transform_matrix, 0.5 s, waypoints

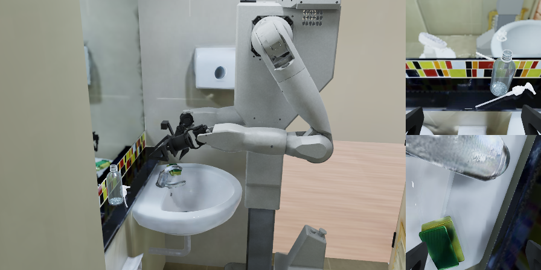R 475 -218 76, 34 13 -93, 89 27 37, 89. L 440 250 287, 92 2 -39, 1 -100 -2, 89. Base. Camera 35 1716 911, 13 -93 -34, -99 -14 0
right matrix: -0.294 0.892 0.343 0.475 0.955 0.266 0.127 -0.218 0.022 0.365 -0.931 0.076; gripper: 0.089
left matrix: 0.395 0.007 0.919 0.440 -0.016 -1.000 0.015 0.250 0.919 -0.021 -0.395 0.287; gripper: 0.089
base: 0.000 0.000 0.000

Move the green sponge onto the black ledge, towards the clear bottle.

right matrix: -0.427 0.890 0.161 0.466 0.881 0.450 -0.150 -0.282 -0.206 0.078 -0.975 0.056
